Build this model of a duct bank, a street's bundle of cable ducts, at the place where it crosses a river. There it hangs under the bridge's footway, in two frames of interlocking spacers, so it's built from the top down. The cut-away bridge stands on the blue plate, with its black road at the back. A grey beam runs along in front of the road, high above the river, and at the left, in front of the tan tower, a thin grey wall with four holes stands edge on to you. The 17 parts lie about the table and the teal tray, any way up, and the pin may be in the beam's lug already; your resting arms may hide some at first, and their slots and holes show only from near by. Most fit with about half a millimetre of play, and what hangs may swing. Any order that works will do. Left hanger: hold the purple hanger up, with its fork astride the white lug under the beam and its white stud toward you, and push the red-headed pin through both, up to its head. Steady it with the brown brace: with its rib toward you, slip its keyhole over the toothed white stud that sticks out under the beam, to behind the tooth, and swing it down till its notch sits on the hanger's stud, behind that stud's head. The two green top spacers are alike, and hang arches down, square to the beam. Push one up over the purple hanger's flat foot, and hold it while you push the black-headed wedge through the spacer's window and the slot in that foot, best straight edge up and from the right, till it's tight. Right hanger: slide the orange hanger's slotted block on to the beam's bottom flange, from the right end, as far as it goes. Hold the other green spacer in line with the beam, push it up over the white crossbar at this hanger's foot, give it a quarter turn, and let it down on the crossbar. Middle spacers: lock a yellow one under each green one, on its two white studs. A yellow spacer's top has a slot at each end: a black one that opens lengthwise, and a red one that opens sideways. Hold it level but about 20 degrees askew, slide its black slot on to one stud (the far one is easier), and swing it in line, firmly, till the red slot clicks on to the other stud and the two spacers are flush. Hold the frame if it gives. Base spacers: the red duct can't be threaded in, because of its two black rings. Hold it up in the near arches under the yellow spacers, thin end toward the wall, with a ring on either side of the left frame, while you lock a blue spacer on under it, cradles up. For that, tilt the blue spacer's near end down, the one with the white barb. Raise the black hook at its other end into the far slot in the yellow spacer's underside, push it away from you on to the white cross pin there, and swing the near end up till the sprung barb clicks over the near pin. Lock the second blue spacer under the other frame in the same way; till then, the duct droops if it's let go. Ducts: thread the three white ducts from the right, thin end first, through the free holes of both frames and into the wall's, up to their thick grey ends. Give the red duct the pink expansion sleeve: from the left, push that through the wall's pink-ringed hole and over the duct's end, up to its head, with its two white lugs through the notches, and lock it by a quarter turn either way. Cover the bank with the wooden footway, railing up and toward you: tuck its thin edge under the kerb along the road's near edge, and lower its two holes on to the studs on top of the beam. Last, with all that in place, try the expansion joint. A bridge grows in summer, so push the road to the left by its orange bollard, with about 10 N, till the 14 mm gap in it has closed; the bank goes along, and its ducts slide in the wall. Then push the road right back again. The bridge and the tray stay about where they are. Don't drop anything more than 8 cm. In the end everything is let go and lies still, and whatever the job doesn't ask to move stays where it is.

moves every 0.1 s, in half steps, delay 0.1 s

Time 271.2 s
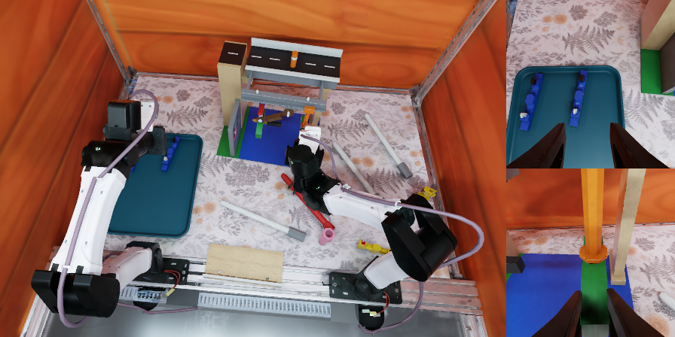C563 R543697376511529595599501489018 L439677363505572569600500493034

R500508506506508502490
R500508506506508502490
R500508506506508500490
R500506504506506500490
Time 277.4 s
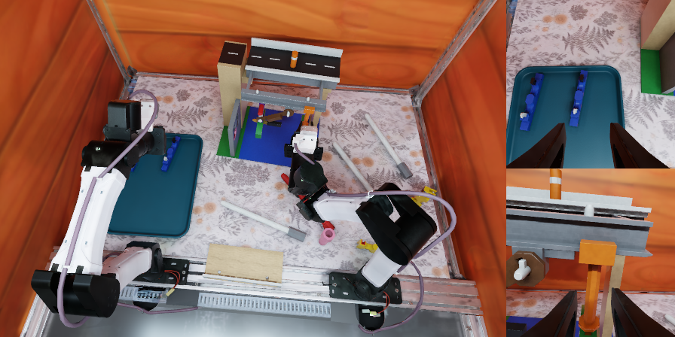C563 R543679376516486598598490483026 L439677363505572569600500493034

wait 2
R500504504
R501508508498500500500
R499510512496500498500
R497508516
R496504520
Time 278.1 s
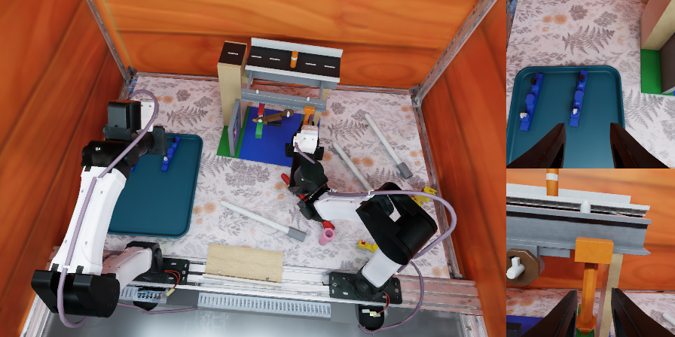C563 R544680377517487598598489482026 L439677363505572569600500493034

R494502523
R494504523
R491504517
R491504517
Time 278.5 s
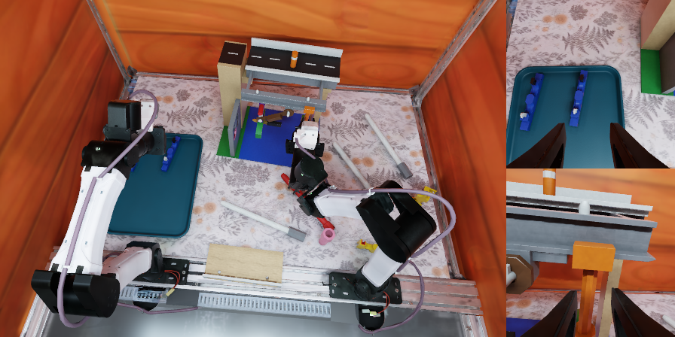C563 R544679379517488598598488481026 L439677363505572569600500493034

R493502519
R494500523
R494500523
R491502517
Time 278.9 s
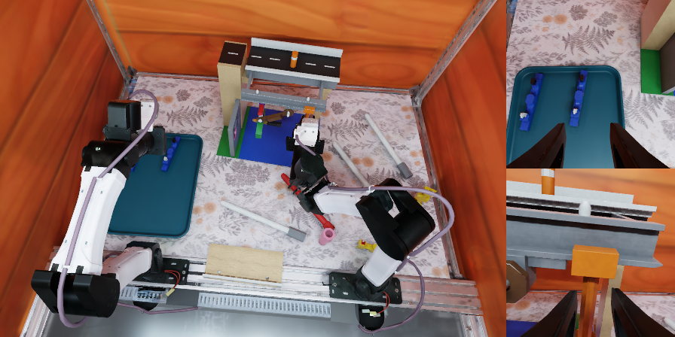C563 R544679382517488598598488481026 L439677363505572569600500493034

R489500517502496502500
R487498517
R487498515
R485496509
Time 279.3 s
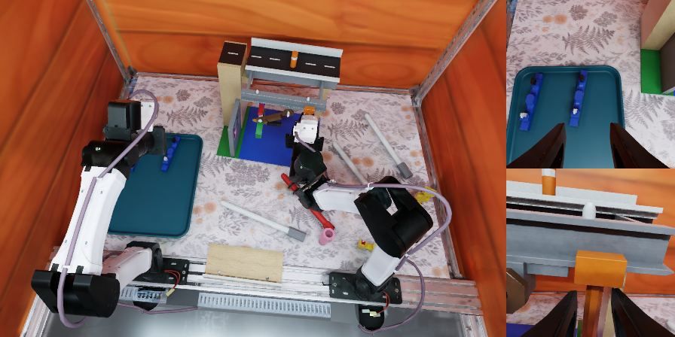C563 R544679384517488598598488482026 L439677363505572569600500493034

R480496506
R478498504502498502500
R474498502
R474494502504498504500
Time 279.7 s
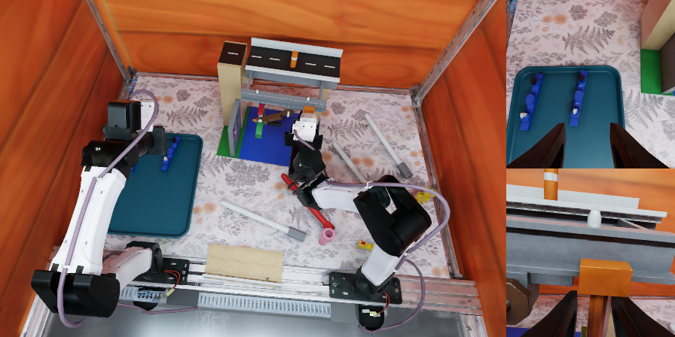C563 R543678385517487598598488482026 L439677363505572569600500493034

R478494500
R482494499
R486494497
R488492497
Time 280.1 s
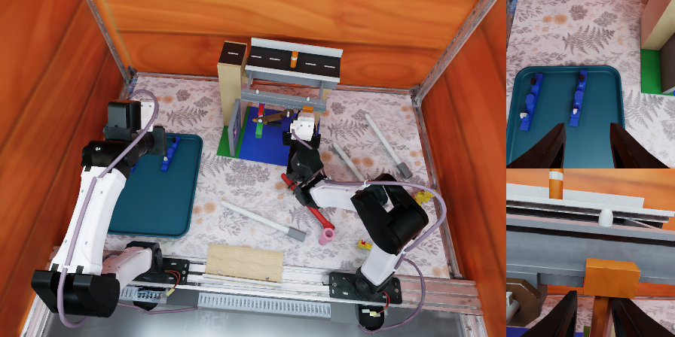C563 R542678386516487598598488483026 L439677363505572569600500493034

R488492497
R488492497
R490494497
R490494497
R490494497
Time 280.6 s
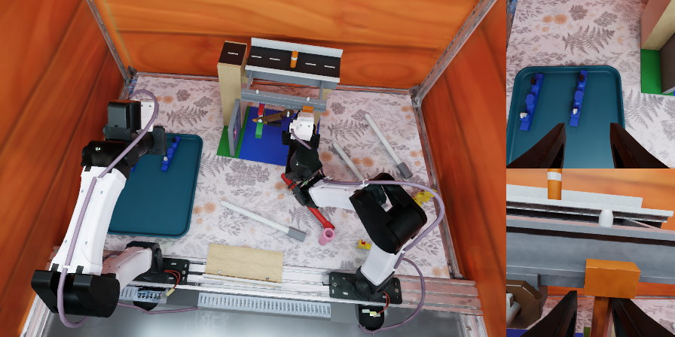C563 R542678386517487598598489481026 L439677363505572569600500493034

R490494497
R490494497
R492494499
R492494499
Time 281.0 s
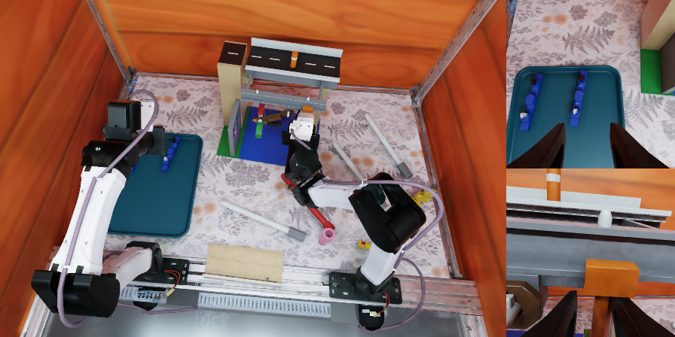C563 R542678385518486597598490480026 L439677363505572569600500493034

R492494499
R492496499
R492496499
R492496499
R494496498
R494496498
R494496498
R494496498
R494496498
R494496498
R502492494504494502509
R509490487508490505509
R515492487508492505506
R523492484508494503500
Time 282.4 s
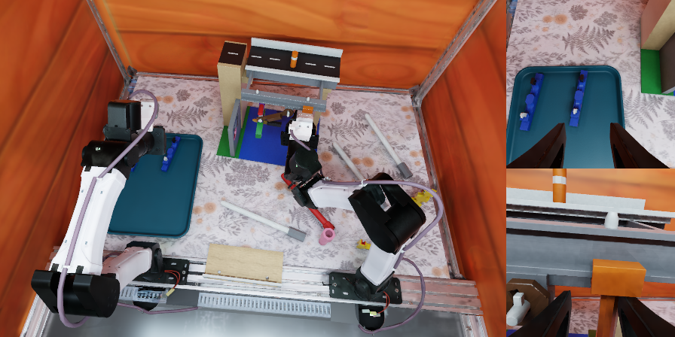C563 R541678385515485598598491483035 L439677363505572569600500493034

R521498468504500502500
R522504452500506502500
R529510439496508502510
R541518438494512500510
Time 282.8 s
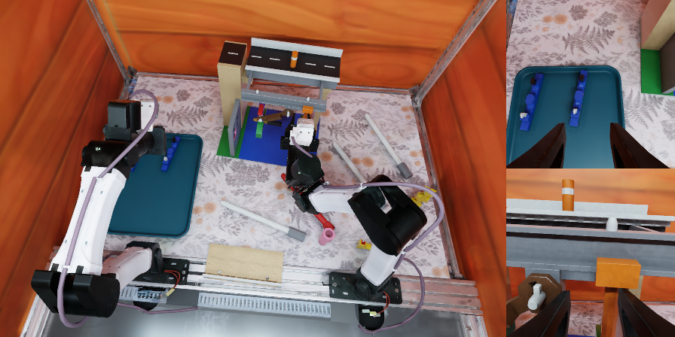C563 R539677382511482598599493487036 L439677363505572569600500493034

R571536458484512495517
R609550479475518492512
R647568482463522495519
R673590480456526498513
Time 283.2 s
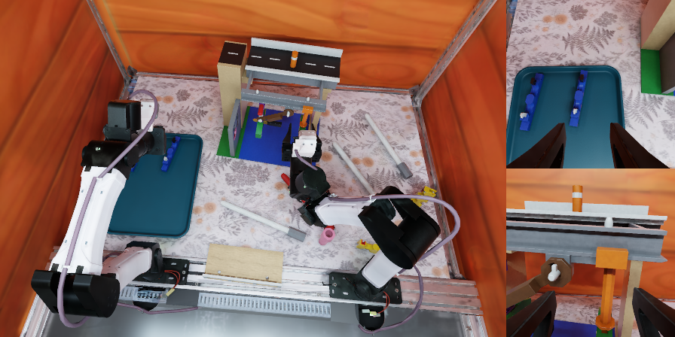C563 R538677373505483598600494494056 L439677363505572569600500493034

R680620463446528500509
R676642450442528503500
R665662434438528507500
R660670423437530509500
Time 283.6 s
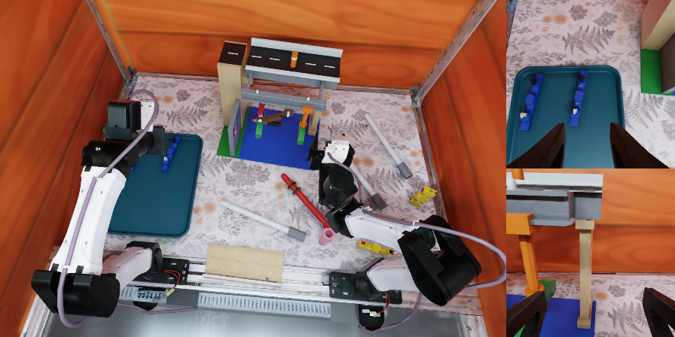C563 R562685367511499599599496489071 L439677363505572569600500493034

R658666421439534509500
R660660421441536509500
R669642428442538503500
R675630430442536497500
